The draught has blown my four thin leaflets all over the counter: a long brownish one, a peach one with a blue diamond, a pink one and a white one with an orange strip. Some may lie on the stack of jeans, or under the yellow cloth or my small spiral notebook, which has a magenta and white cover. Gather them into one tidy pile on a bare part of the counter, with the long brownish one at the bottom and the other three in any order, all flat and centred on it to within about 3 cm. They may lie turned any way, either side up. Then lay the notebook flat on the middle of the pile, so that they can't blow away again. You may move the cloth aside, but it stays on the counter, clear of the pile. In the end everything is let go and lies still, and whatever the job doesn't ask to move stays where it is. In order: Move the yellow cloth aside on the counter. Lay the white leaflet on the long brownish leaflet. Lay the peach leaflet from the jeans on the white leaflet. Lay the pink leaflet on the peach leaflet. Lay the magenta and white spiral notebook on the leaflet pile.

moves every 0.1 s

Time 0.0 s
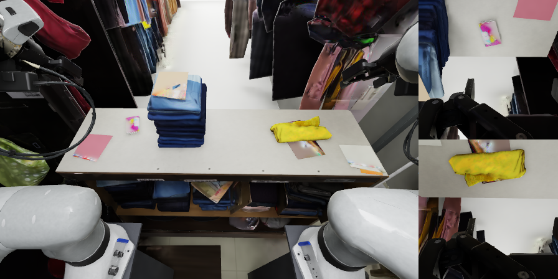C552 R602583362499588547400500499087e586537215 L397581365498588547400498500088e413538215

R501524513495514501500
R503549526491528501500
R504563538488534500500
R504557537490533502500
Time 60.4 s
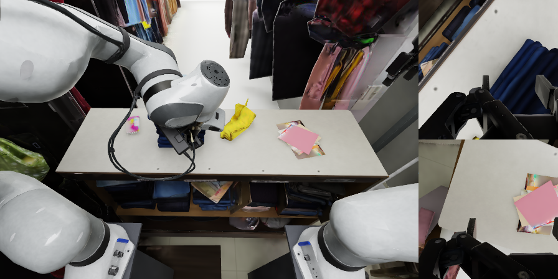C552 R649595382500600500406500467087e600511273 L469633354467592521436462567058e418511268

L436492497490478487509
L436495500492478486505
L435500506493478486508
L435502510494479486500
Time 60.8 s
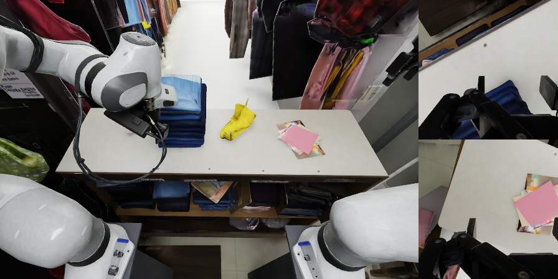C552 R649595382500600500406500467087e600511273 L442631355483599501411484543068e409512257

L437504514496479486509
L439505516498479486505
L446509521502482487508
L452513526505483489500
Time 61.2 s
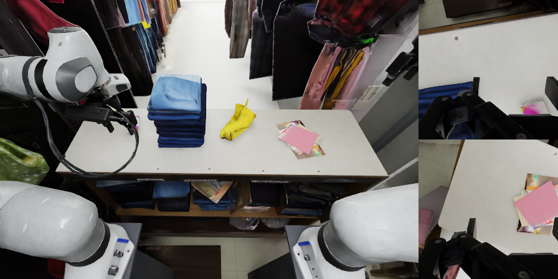C552 R649595382500600500406500467087e600511273 L416633363502600499401503514077e407512259

L464520535508485493505
L470523540510486495500
L480528549514488498500
L485532553516489501500
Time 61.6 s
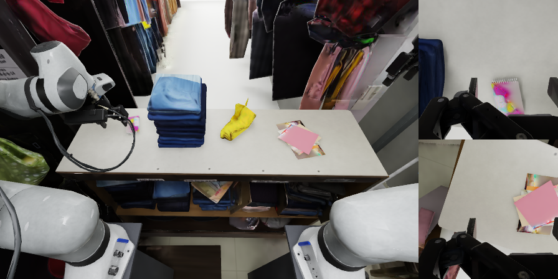C552 R649595382500600500406500467087e600511273 L404643381506598517400507495081e408511277

L493536557517489505505
L494537560517489506505
L495532555516490506500
L495529547513491506500
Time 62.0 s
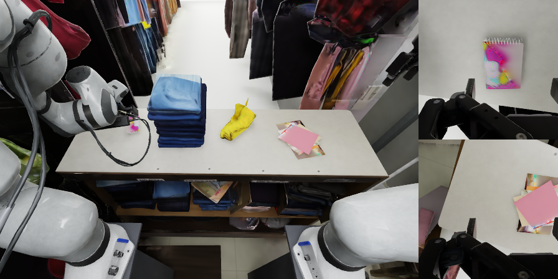C552 R649595382500600500406500467087e600511273 L402658404493592540402501480086e415516307

L496517532509494504500
L496510520505496502500
L498502507502498500500
L499499501
